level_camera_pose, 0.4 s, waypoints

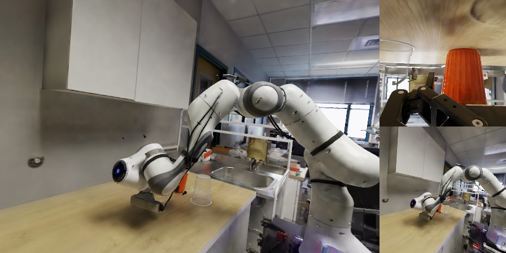R -65 331 844, 40 42 81, -90 0 44, 88. Camera 389, 0 5 100, 100 -9 0
R484583461540542581410500544088

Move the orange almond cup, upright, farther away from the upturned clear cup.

R481581463541542581411500545088
